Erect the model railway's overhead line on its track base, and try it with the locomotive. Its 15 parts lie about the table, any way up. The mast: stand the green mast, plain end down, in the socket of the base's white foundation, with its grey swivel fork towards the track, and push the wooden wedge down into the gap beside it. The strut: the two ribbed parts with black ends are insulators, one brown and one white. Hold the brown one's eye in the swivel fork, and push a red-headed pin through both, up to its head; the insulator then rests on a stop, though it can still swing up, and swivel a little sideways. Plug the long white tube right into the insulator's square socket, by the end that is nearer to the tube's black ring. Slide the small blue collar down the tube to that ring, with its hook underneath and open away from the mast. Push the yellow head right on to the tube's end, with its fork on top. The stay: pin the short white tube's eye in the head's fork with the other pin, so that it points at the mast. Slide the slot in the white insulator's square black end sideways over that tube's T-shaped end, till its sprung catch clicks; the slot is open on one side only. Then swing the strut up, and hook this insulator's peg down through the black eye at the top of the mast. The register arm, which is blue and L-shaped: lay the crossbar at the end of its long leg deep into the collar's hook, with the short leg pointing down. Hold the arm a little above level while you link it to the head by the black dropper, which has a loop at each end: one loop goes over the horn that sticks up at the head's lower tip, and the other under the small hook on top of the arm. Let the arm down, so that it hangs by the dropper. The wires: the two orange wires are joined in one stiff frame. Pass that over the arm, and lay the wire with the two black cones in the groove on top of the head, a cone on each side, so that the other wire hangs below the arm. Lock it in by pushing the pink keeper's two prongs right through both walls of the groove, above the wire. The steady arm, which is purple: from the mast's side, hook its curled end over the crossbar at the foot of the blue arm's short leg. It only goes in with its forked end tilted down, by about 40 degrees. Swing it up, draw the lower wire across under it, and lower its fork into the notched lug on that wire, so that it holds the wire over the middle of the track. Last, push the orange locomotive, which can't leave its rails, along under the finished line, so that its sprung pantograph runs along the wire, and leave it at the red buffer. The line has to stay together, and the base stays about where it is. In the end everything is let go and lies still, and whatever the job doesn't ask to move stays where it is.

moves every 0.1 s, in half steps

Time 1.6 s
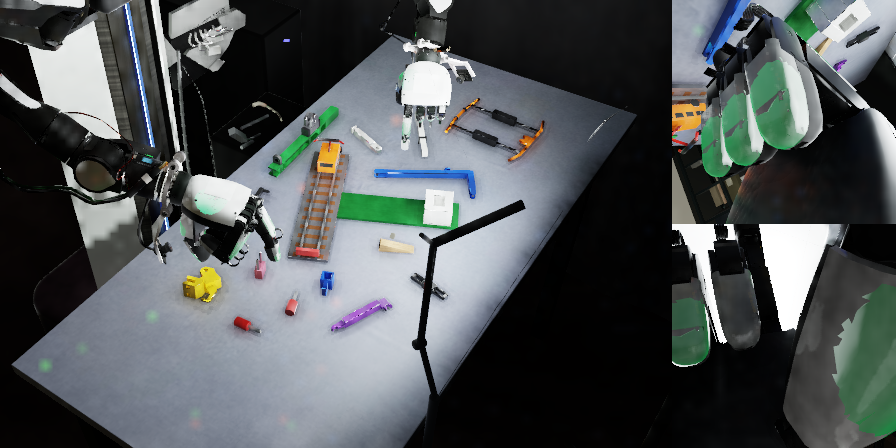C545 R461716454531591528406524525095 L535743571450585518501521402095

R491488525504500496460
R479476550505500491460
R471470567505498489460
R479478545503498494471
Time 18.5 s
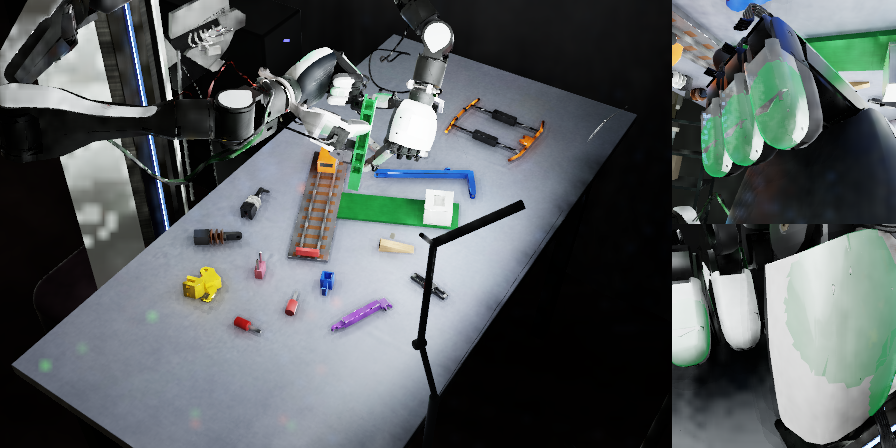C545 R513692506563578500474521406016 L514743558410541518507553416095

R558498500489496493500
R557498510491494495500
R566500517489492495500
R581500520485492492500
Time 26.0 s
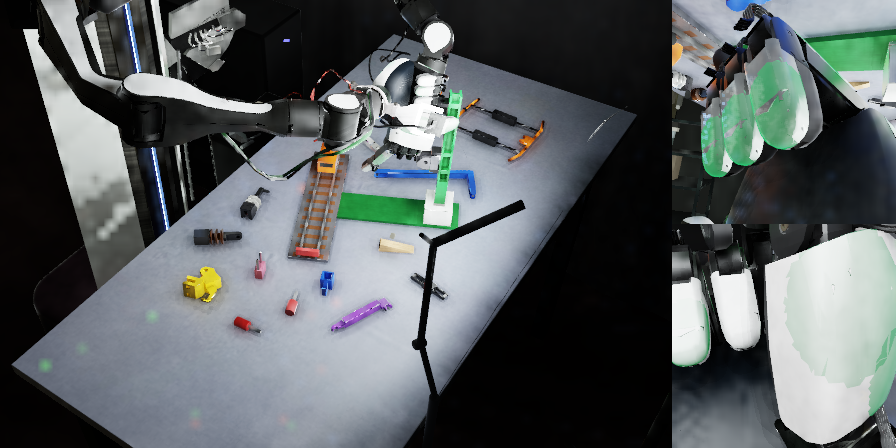C545 R548702521575566494489503401016 L514743558410541518507553416095

R492544503497498506500
R492550505499498506500
R490552503499500508500
R488550503497500510500
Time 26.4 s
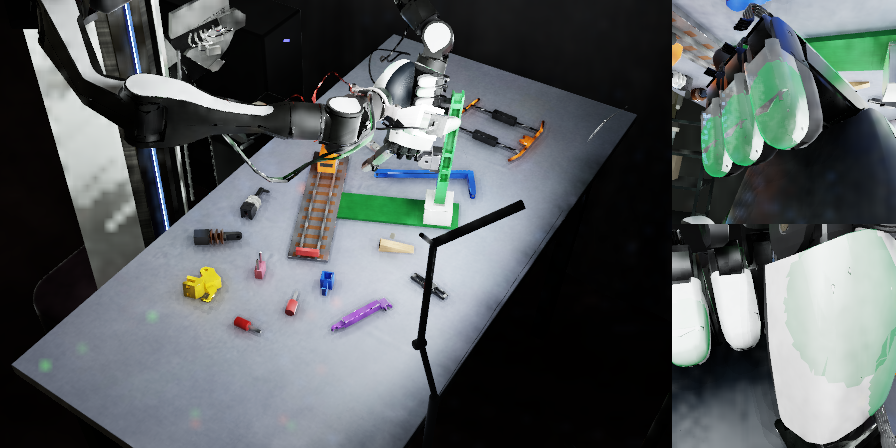C545 R549702521576565494489504401016 L514743558410541518507553416095

R486550503497500512500
R486548503497498512500
R486548503497498510500
R486550503497498510500
R486550503497498510500
R486550503497500512500
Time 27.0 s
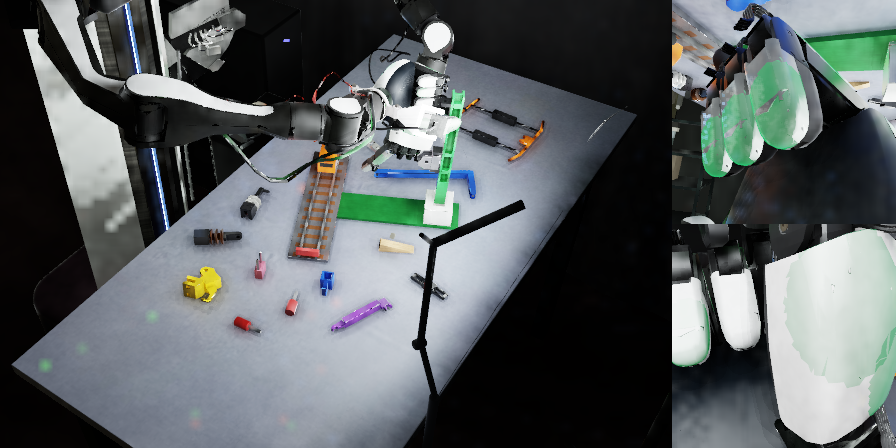C545 R549702521576565494489504401016 L514743558410541518507553416095

R486548503497500512500
R486548503497500512500
R486548503495498511500
R486548503495498511500
R486548503495498511500
R485548506497498510500
R500500500500500500500
hold
R498506500
R498508502
R501506506
R501504508499500506500
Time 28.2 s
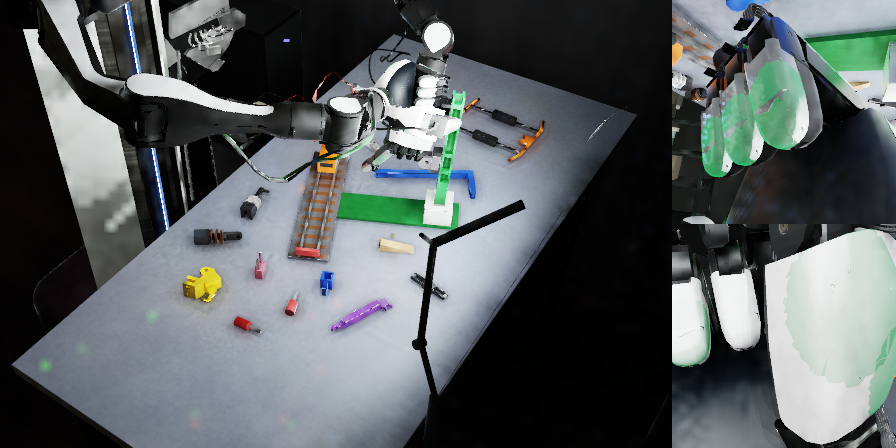C545 R549702520575566494488504401016 L514743558410541518507553416095

R505506506499500508500
R508506503499500508500
R504510504
R502514504
